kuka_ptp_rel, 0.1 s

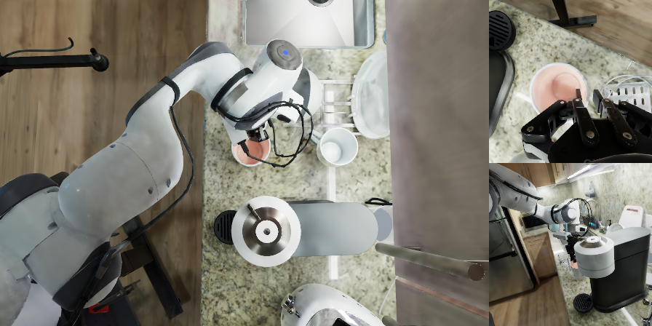R joints 12 57 1 -63 -3 105 19, 675 151 95, -27 -7 -96, 9 99 -10, 25. Camera 566 -32 1132, 6 10 -99, 88 -48 1

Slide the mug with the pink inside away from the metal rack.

PTP_REL {A1 0.00, A2 0.10, A3 -0.01, A4 -0.28, A5 0.00, A6 0.38, A7 0.01}
GRIP(25.3)
